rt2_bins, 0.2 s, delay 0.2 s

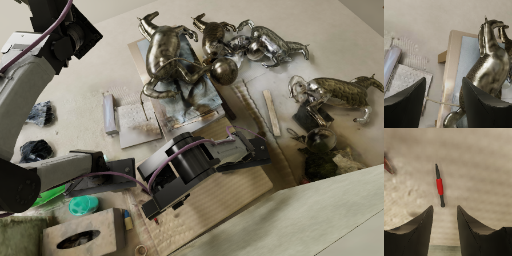R -96 -3 73, 21 6 -98, 48 -88 5, 31. L 347 170 481, 84 10 -54, 35 -85 39, 47. Camera -165 -44 946, 37 -6 -93, -16 -99 0

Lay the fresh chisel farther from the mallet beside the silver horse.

0 121 147 127 126 130 118 164 128 128 128 128 128 128 115
